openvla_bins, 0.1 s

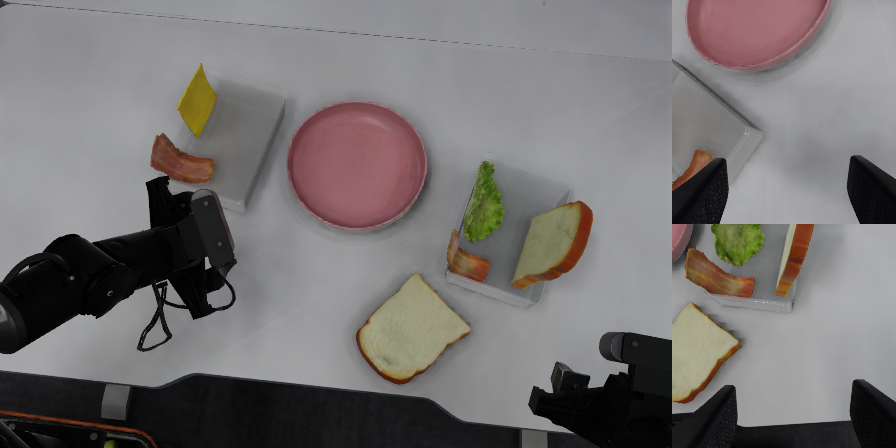R 262 160 698, 0 -23 97, 98 19 5, 60. L -147 16 831, 38 -15 91, 32 95 2, 65. Camera 923, 0 -37 -93

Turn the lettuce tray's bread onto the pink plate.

134 112 140 115 120 135 153 115 117 128 113 122 104 167
